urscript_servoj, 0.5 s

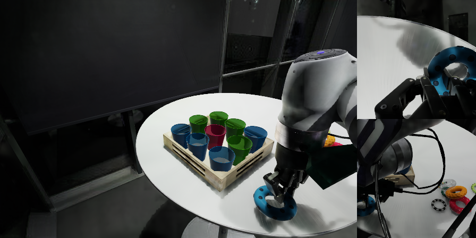R joints 0 18 22 -141 -14 152 44, 420 188 42, -8 -1 -100, 15 99 -3, 29. Camera 286 563 448, 76 -42 -49, -51 -86 -4
servoj([0.0003, 0.3181, 0.3778, -2.4632, -0.2482, 2.6448, 0.7616])
rq_move(170)

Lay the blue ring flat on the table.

servoj([0.0217, 0.3856, 0.3421, -2.4389, -0.2940, 2.6943, 0.7800])
rq_move(255)
